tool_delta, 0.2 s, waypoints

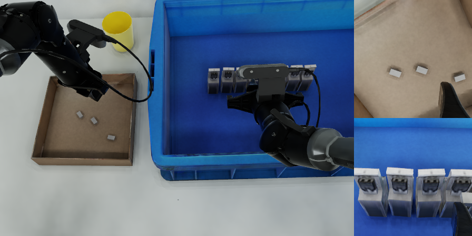R 136 622 386, 1 54 84, 100 -2 0, 15. L -216 589 363, 11 99 4, 85 -8 -52, 27. Camera 715, -6 89 45, 100 6 0

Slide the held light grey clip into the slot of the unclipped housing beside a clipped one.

R501500511500500501497 L480473517502493514501
